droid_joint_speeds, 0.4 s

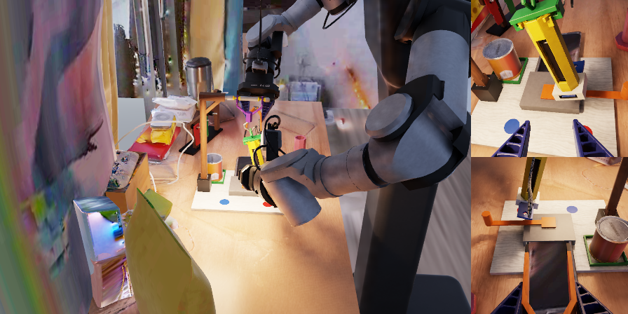R joints -42 -69 66 -76 23 -58 -30, 339 -172 135, 3 90 -43, 100 -2 3, 41. L joints -27 70 -59 -97 -22 -32 36, 315 115 122, 21 -89 -41, -98 -17 -13, 38. Camera 296 1116 759, 7 -86 -51, -100 -7 0

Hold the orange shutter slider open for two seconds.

[0.00, 0.00, 0.00, 0.00, 0.00, 0.00, 0.00, 0.63, 0.68, -0.21, 0.15, -0.30, 0.18, 0.47, 0.33, 0.63]
